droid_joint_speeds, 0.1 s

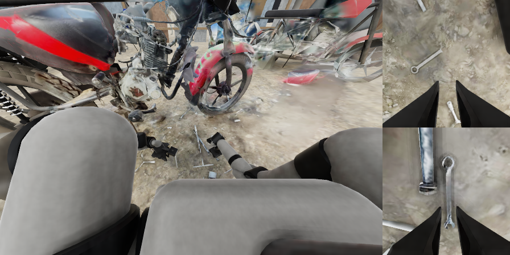R joints -3 -1 -18 -76 -38 71 -38, 477 -119 17, 5 3 -100, 50 -87 -1, 23. L joints -28 64 -56 -103 -18 2 -56, 395 218 133, -9 -25 -96, -94 34 0, 25. Torso joints 31. Base. Camera 63 60 747, 70 0 -72, 0 -100 0

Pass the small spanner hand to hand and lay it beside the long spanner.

[0.00, -0.04, 0.04, 0.09, -0.01, -0.07, 0.02, 0.73, 0.00, 0.00, 0.00, 0.00, 0.00, 0.00, 0.00, 0.71, 0.000, 0.000, 0.000, 0.00]
